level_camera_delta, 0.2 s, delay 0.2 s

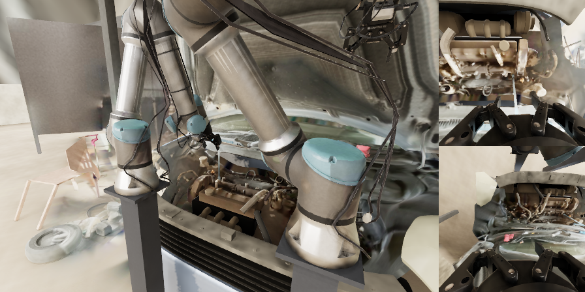R 465 -81 706, 24 88 41, -88 1 48, 88. L -41 314 1119, 26 85 46, -87 0 49, 78. Camera 346, 0 26 97, 100 0 0

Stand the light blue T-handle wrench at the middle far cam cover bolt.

L509524517509500494479
